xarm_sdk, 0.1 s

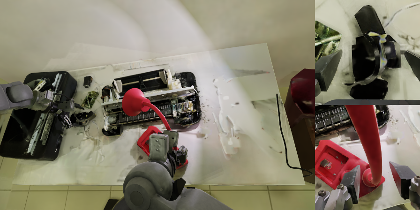R 296 -102 165, 47 -1 -88, -1 -100 0, 44. L 440 384 23, 7 -33 -94, -98 -19 -1, 87. Camera 146 -221 857, 39 26 -89, 11 -97 -23
right.set_servo_cartesian([295.9, -101.9, 165.2, 179.7, -28.1, -0.7])
right.set_gripper_position(425)
left.set_servo_cartesian([439.8, 383.9, 22.7, -179.6, -19.8, -79.2])
left.set_gripper_position(840)

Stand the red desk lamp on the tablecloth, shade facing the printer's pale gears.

right.set_servo_cartesian([295.9, -101.7, 165.4, 179.8, -28.0, -0.8])
right.set_gripper_position(434)
left.set_gripper_position(850)
